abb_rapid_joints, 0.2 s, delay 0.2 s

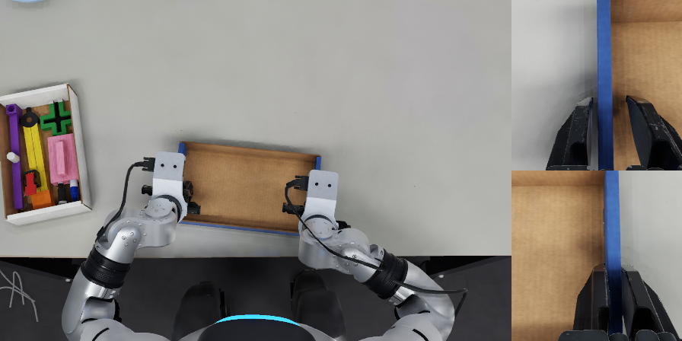R joints -27 -35 44 -26 101 30 -85, 275 -93 23, 59 -5 -81, -8 -100 0, 9. L joints -19 40 -13 -18 -95 64 62, 302 150 19, 59 -4 -81, -7 -100 0, 25. Camera 60 6 938, 28 1 -96, 3 -100 0
T_ROB_R: MoveAbsJ [-27.5,-34.9,43.6,-25.9,100.8,30.3,-85.3], vmax, fine, tool0;
T_ROB_R: g_MoveTo 8.6;
T_ROB_L: MoveAbsJ [-19.1,40.3,-13.3,-18.2,-95.1,64.1,62.5], vmax, fine, tool0;
T_ROB_L: g_MoveTo 25.5;

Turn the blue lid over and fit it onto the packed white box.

T_ROB_R: MoveAbsJ [-27.5,-34.9,43.6,-25.9,100.8,30.6,-85.1], vmax, fine, tool0;
T_ROB_R: g_MoveTo 0.0;
T_ROB_L: MoveAbsJ [-22.2,42.4,-11.3,-20.3,-108.2,65.5,73.5], vmax, fine, tool0;
T_ROB_L: g_MoveTo 29.8;
